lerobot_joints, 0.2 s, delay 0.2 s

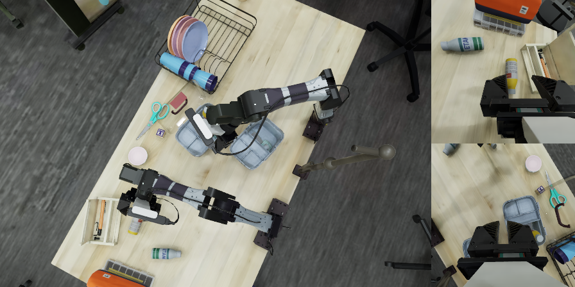R joints 39 108 106 -56 -11 -18, 351 89 214, 28 49 -83, 87 -50 0, 21. L joints 7 138 119 -58 -50 -93, 490 455 92, 5 78 -62, 95 15 27, 68. Camera 239 257 1244, 9 -16 -98, -90 -45 -1
{"right_j1.pos": 39.5, "right_j2.pos": 107.6, "right_j3.pos": 106.4, "right_j4.pos": -56.5, "right_j5.pos": -11.1, "right_j6.pos": -17.5, "right_grip.pos": 22, "left_j1.pos": 7.1, "left_j2.pos": 138.1, "left_j3.pos": 119.0, "left_j4.pos": -57.9, "left_j5.pos": -50.4, "left_j6.pos": -92.9, "left_grip.pos": 73}

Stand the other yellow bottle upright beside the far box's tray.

{"right_j1.pos": 39.4, "right_j2.pos": 107.9, "right_j3.pos": 106.7, "right_j4.pos": -56.9, "right_j5.pos": -11.0, "right_j6.pos": -17.4, "right_grip.pos": 21, "left_j1.pos": 8.9, "left_j2.pos": 141.2, "left_j3.pos": 111.4, "left_j4.pos": -43.9, "left_j5.pos": -49.2, "left_j6.pos": -88.6, "left_grip.pos": 73}
